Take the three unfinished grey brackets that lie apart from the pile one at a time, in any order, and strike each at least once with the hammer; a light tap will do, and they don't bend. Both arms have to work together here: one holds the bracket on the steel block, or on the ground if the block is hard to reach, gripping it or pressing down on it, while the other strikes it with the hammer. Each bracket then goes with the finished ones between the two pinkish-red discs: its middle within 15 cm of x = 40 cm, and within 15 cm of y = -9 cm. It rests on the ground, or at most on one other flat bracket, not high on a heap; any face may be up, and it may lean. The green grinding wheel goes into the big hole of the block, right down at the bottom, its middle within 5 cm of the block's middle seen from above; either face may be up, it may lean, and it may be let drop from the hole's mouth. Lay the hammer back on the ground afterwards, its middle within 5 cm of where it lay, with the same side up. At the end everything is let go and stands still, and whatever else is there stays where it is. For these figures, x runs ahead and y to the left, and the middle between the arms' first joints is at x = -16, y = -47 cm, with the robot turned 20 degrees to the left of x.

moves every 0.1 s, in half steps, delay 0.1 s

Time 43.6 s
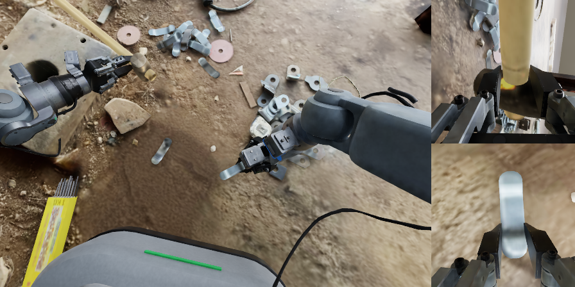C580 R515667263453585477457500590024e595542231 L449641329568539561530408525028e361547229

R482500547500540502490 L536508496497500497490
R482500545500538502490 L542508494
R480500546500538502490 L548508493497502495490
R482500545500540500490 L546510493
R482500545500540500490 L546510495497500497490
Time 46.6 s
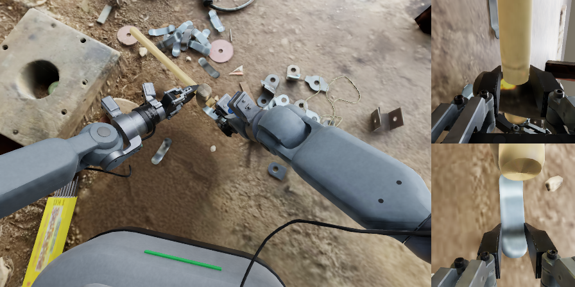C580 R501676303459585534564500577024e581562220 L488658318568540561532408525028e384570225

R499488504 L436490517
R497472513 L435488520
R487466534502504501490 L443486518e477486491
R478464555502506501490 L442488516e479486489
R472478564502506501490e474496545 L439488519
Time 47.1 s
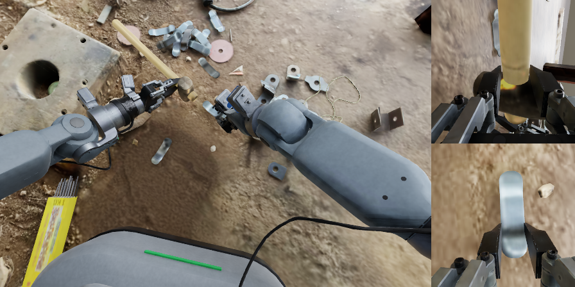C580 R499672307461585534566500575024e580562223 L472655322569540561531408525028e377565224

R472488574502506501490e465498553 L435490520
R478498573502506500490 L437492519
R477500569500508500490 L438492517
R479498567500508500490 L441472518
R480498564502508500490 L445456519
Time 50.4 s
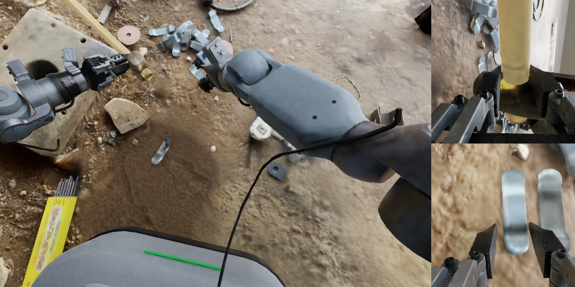C580 R489674335464585538573500569035e559560244 L447640331568540561532408525028e363551223

R482432484506478501500
R477436473506468499500
R477444464505462497500
R477456462506460499500
R479468462506460499500
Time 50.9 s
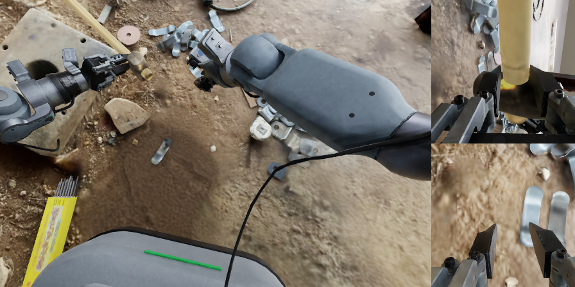C580 R484660327456585530551496586035e570552246 L446640331568540561532408525028e363551223

R481484461505460497500e514464523
R481494461505460497500
R485500462505462497500
R483502461505462497500
R481502461505462497500
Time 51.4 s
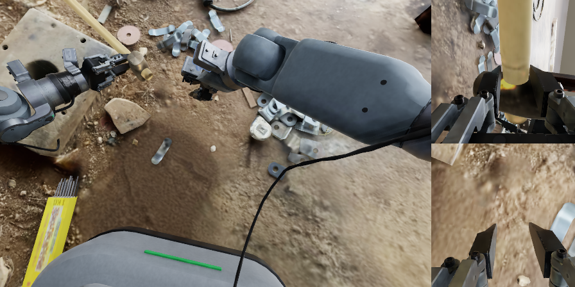C580 R480659316450585517518491598035e572545251 L446640331568540561532408525028e363551223

R481502461505462497500
R483502463505462497500
R483502463505462497500
R483502463505460497500
R483502461505460497500e484498510
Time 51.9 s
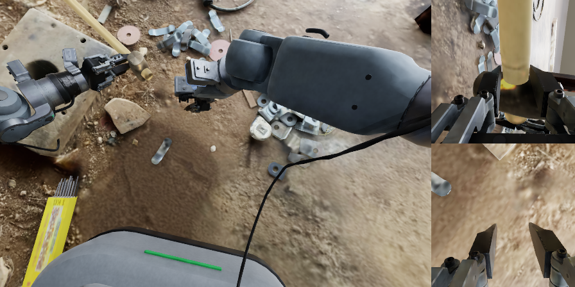C580 R476660307449586504487488598035e570542255 L446640331568540561532408525028e363551223

R483502463505462497500e483502508
R479502462504464499500
R479502462506462499500
R483504463505462497500
R485502462505462497500
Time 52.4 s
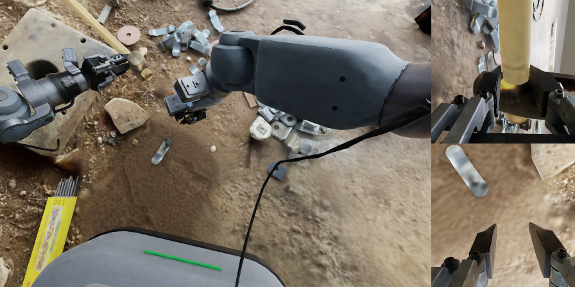C580 R471661296453588490451484586035e564541259 L446640331568540561532408525028e363551223

R483502465505464497500
R491500478503476497500e487510499
R490500482502482500500e490514494
R488500482500482502500
R490500482502482500500
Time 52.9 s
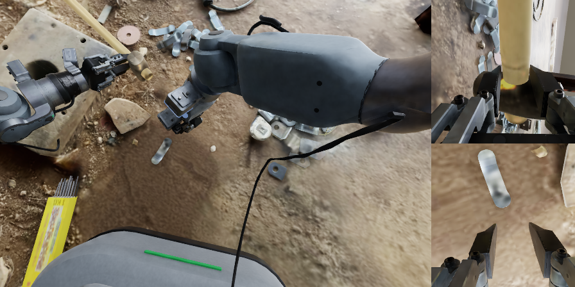C580 R468662289458589482433483572035e560542260 L446640331568540561532408525028e363551223

R492500485501484498500
R496498491502490500500
R494500491502490500500e498514492
R495500489502488500500e498516490
R488498484500488502500
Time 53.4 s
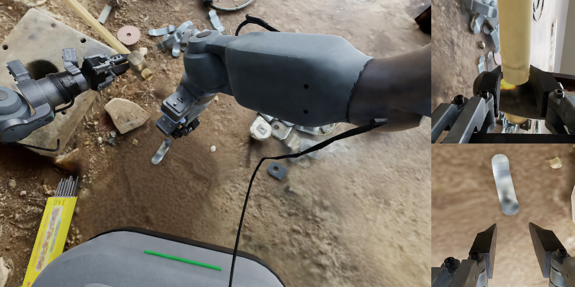C580 R468662286462590479425483564035e558542261 L446640331568540561532408525028e363551223

R491498490500490500500
R495498495
hold
hold
hold
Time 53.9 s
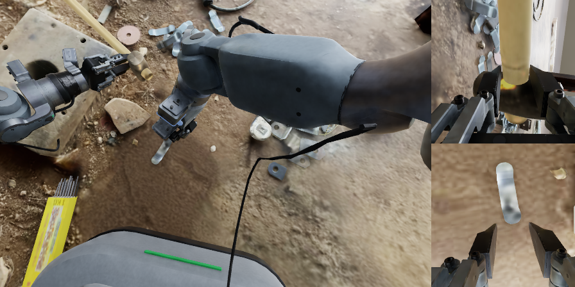C580 R466662284463590477422483561035e556544261 L446640331568540561532408525028e363551223

hold
R491522498502498501506
R480546494500496502506
R478560487
R484562492
R495548497e470538476
R497532497e482532477
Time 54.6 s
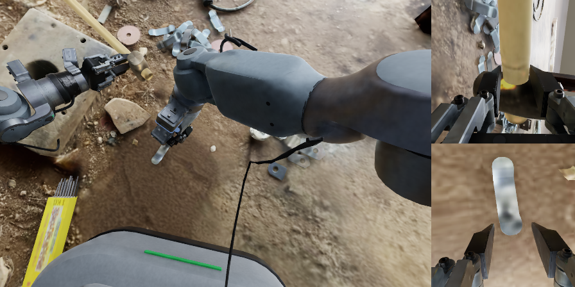C580 R463674283463590477420483558040e548549259 L446640331568540561532408525028e363551223

R493512497
R495508497
R499508496500500498460
R499506496500500498460
R501502496500498500472
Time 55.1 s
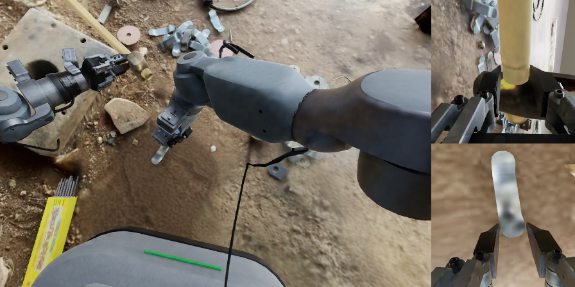C580 R462675283463590477421483559027e546552257 L446640331568540561532408525028e363551223

R501502496500500500476
R501502496500500500476e500508492
R501502498500500500477
R499486496
R500470498
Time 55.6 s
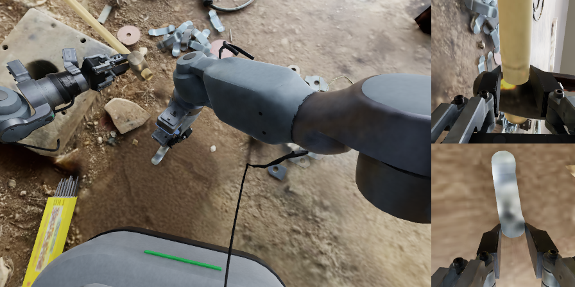C580 R462675283463590476421483558025e547553256 L446640331568540561532408525028e363551223

R496448501
R492438502
R492460500e522496497
R491484498e506506492
R495498495
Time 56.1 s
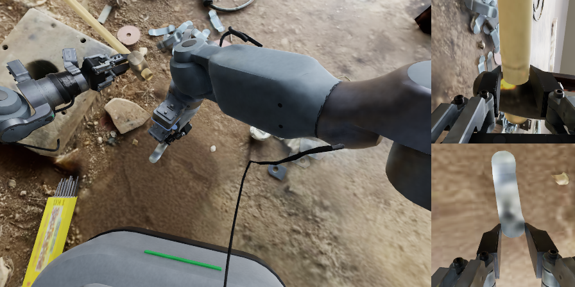C580 R463666283463590477421483558025e553550257 L446640331568540561532408525028e363551223

R497498497
hold
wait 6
R509502504500510500490 L508502498
R516502506500522500490 L514504497
R527502508500532500490 L520506497500500498490
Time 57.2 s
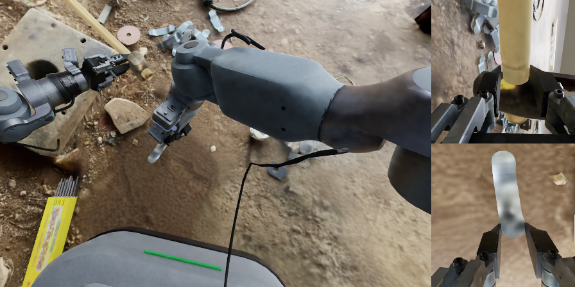C580 R464666283462590479424483562025e555551255 L447640331568540561532408525028e363551223

R525500509499534502490 L523506494
R527498508499536502490 L527510494497500497490
R527498508500536502490e547520456 L531512493
R524498507500536502490e544520453 L535512494497500497490
R522500507499538502490 L535512492497500497490
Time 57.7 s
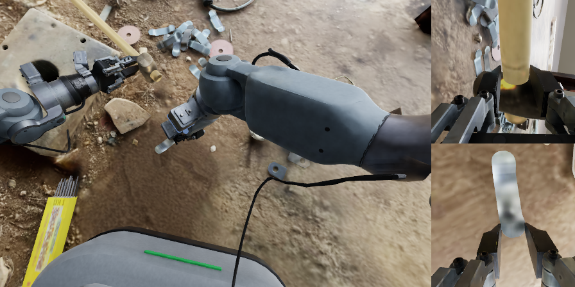C580 R472667287457590493451483585025e568554246 L454642330569539561529408526028e366555223

R525498509499538502490 L535512494497500497490
R527500510500536502490 L533514492497500497490
R527500508500536502490 L533512492
R525498509499536502490 L533514492497500497490
R527498510499536502490 L535514492
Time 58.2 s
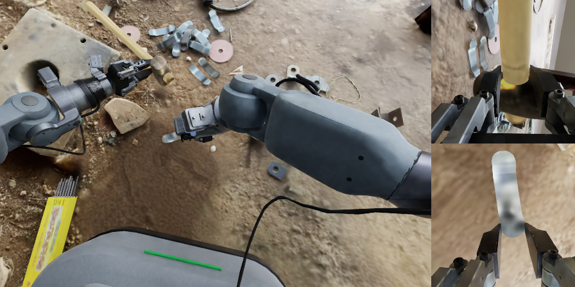C580 R479667290456590506479483596025e576557236 L461644329570538560527408528028e370558223

R528500512500538502490 L537514491497500497490
R529500510500538502490 L537514491
R526500506500536502490 L537514491497500497490
R527500510500536502490 L537512491e525522494
R527500510499538502490 L535512492497502497490e527522492
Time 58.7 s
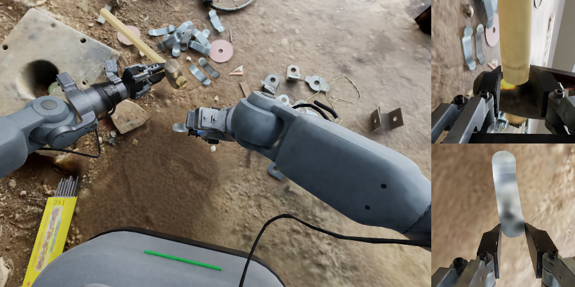C580 R488667293461589522516483597025e580561223 L470646327571538560524408530028e375563223

R529500510499538502490e497526445 L535512492
R528500512500538502490e493526446 L533514492497500497490
R527500510500538502490 L535514492
R529500510500536502490 L537512489497500497490
R529500510500536502490 L536514487
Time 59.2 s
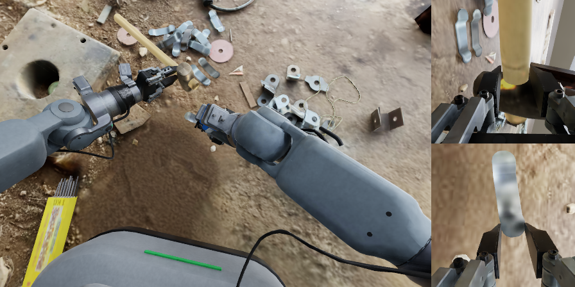C580 R496668296469589534548483586025e580566213 L478648326572536559521407531028e380567223

R531502511498538500490 L536516487497500497490
R525506510499536502490 L536516485
R532510515501528498490 L535518483
R524526507500518500490 L533516484
R517536504500506500490 L533516484
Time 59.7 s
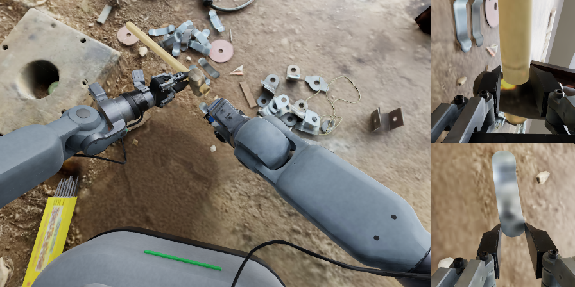C580 R503669299479589541570484570025e580567210 L484652324572536559520408533028e384570222

R508534500 L529514485
R504528499e499496521 L525512484
R498518499e502492524 L521510485
R500512502 L521510485
R500506502 L513536478503502505490
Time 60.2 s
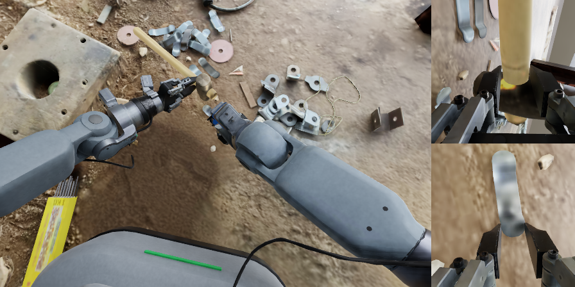C580 R505675299479589541571485569025e579567213 L489654322572536559520408532028e388572222

R500506500 L503560470510502514490
R502504500e505490519 L494576465514502523490
R502504500e507488523 L494576465517500527490e532518480
R501506498 L503518485507500513490e512508481
R503504497 L502480500492500502490
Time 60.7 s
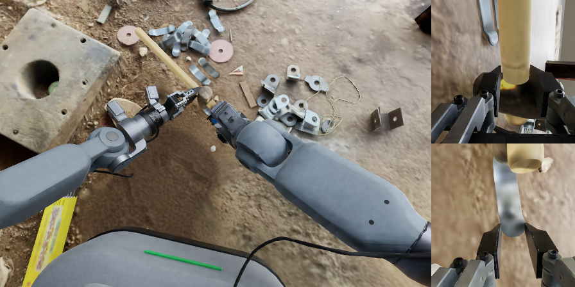C580 R504675300479589541571485569025e580565215 L489664319567538564532408521029e392574221

R503504497 L500454508491504496490
R503504497e507490519 L507456513499502494490
R501504498e507486523 L491468512
R503504497 L465488506
R499490502 L441494510
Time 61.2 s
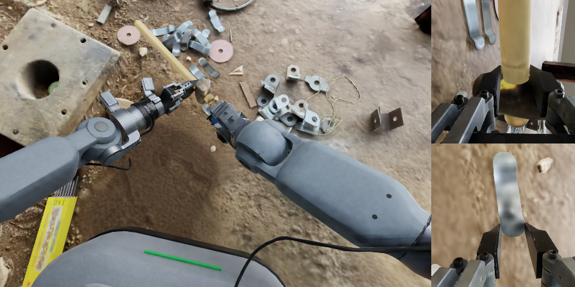C580 R504675300479589541571485569025e581563218 L486657321568539561531408524029e388572220

R494476510500502498490 L440492514
R479468525 L447490511e479488491
R467466541502504501490e486490544 L448492508e481488490
R459478551502506501490e472494556 L445492509
R460492557501506498490 L441494512
